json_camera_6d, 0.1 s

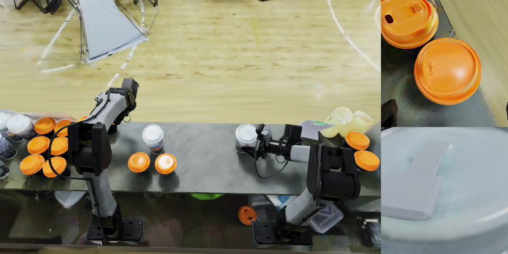R 248 63 935, -81 -15 57, 49 -71 50, 80. L -348 -46 958, -61 22 76, 38 -76 52, 97. Camera 890, -2 -56 -83
{"right": {"position": [0.248, 0.063, 0.935], "rotation": [-0.330, -0.685, -0.650, 0.488, -0.713, 0.503], "gripper": 0.080}, "left": {"position": [-0.348, -0.046, 0.958], "rotation": [-0.694, -0.610, -0.382, 0.381, -0.761, 0.525], "gripper": 0.097}}

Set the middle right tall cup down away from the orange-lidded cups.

{"right": {"position": [0.248, 0.063, 0.935], "rotation": [-0.330, -0.685, -0.650, 0.488, -0.713, 0.504], "gripper": 0.079}, "left": {"position": [-0.350, -0.048, 0.958], "rotation": [-0.690, -0.603, -0.401, 0.367, -0.769, 0.524], "gripper": 0.098}}
